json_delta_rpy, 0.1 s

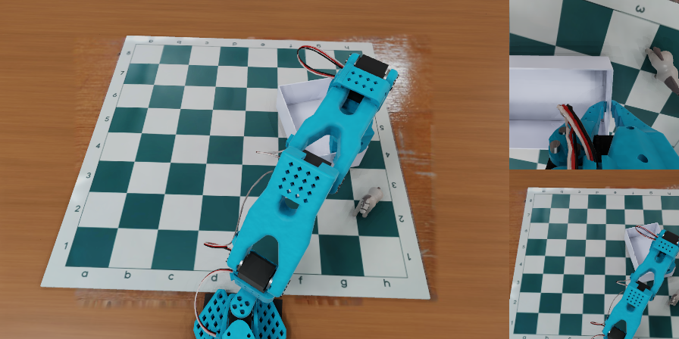R 228 -112 59, 0 4 -100, -95 -31 -2, 2. Camera -82 -14 476, 54 3 -84, 7 -100 2

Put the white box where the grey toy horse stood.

{"arm": {"rotation": {"roll": 0.1, "pitch": 0.1, "yaw": 0.0}, "grip": 0.00}}
